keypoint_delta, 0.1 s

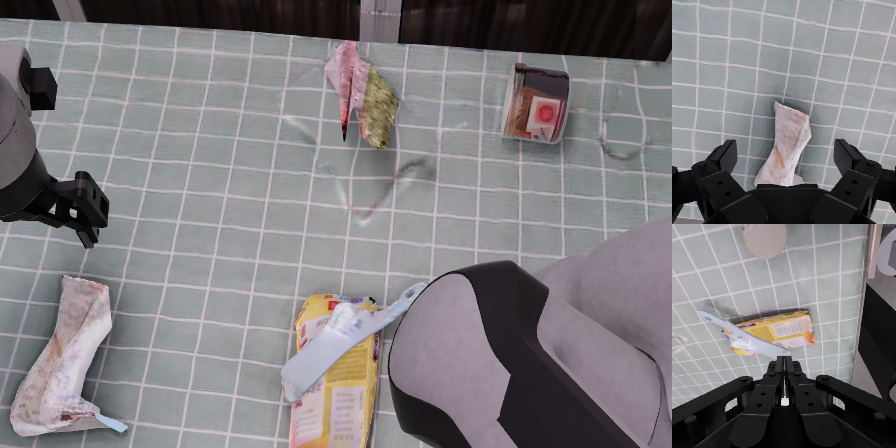R 78 707 224, -40 91 12, -28 0 -96, 1. L -276 755 372, 1 100 -1, 100 -1 4, 85. Camera 890, 0 89 46, 100 0 0

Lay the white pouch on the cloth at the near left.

R500500500498500496501500505 L492484496500502503491499501
